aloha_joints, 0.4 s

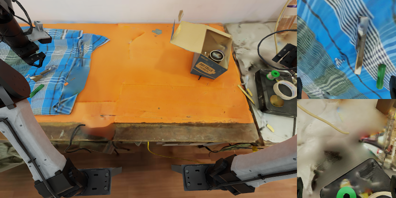R joints -42 108 73 -3 0 0, 395 -585 149, 60 -53 -60, -67 -74 -1, 98. L joints 22 139 136 -75 -15 64, 461 464 124, 9 31 -95, -63 -72 -30, 98. Camera 57 3 567, 41 -3 -91, -4 -100 2
[0.388, 2.421, 2.377, -1.317, -0.264, 1.109, 1.00, -0.730, 1.885, 1.282, -0.045, -0.002, 0.002, 0.99]

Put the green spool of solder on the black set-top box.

[0.388, 2.421, 2.377, -1.317, -0.264, 1.109, 1.00, -0.731, 1.870, 1.282, -0.039, -0.004, -0.002, 1.00]
